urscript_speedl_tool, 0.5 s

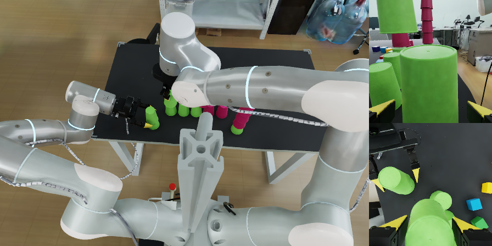R -67 761 593, -20 97 10, 38 -1 92, 48. L -163 897 555, 92 36 -14, -15 0 -99, 84. Camera 962, 0 86 51, 100 0 0

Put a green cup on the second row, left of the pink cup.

speedl(in_tool([-0.095, 0.089, 0.015, -0.02, -0.04, 0.00]), a=5) # right
rq_move(133) # right
speedl(in_tool([-0.059, 0.000, 0.021, -0.01, -0.05, 0.00]), a=5) # left
rq_move(1) # left
